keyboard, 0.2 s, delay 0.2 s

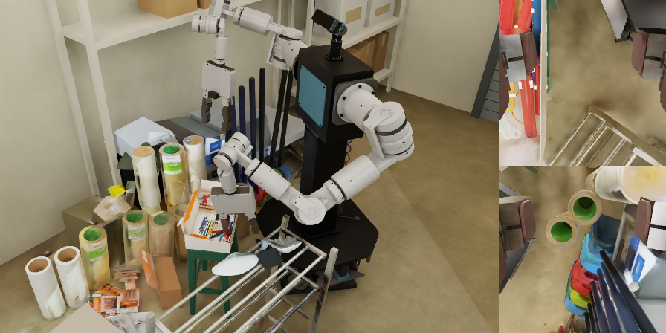R -153 1039 1856, -9 99 -3, -79 -5 61, 101. L -30 1293 1431, 13 95 30, 99 -10 -12, 102. Camera 1756, 0 56 83, 100 0 0

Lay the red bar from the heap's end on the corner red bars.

R> x1 L> d1 f1 s1
